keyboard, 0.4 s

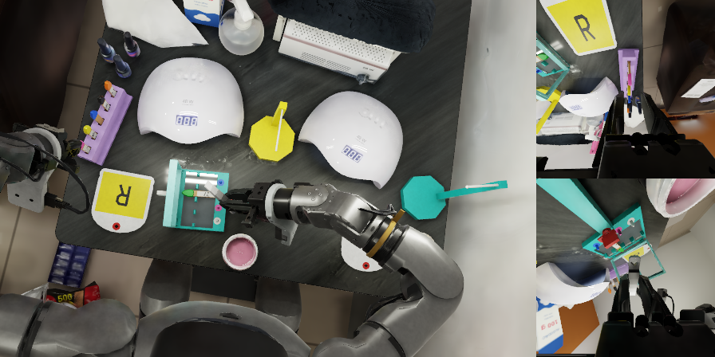R 16 762 63, -79 60 10, -40 -39 -83, 13. L -233 731 149, 12 94 32, -93 0 35, 22. Camera 859, 11 99 13, 99 -11 0

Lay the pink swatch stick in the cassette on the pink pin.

R> a12 f11 s5 i3 q6 l10 x5
